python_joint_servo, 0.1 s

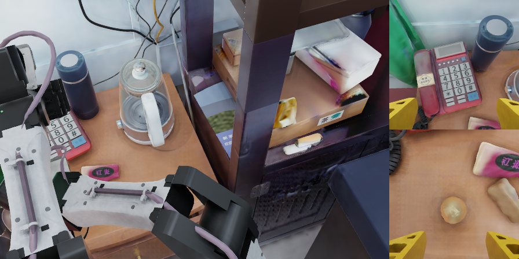R joints 51 116 86 -41 23 44, 333 164 82, 49 0 -87, 4 -100 2, 51. L joints 3 97 91 -37 4 3, 478 164 257, 73 -2 -68, -3 -100 0, 69. Camera -98 55 916, 52 -19 -83, -34 -94 0
right.servo_j([0.888, 2.016, 1.506, -0.722, 0.395, 0.774])
right.gripper.move(0.051)
left.servo_j([0.050, 1.691, 1.585, -0.644, 0.066, 0.051])
left.gripper.move(0.069)

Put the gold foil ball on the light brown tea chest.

right.servo_j([0.887, 2.019, 1.501, -0.711, 0.393, 0.772])
right.gripper.move(0.052)
left.gripper.move(0.070)
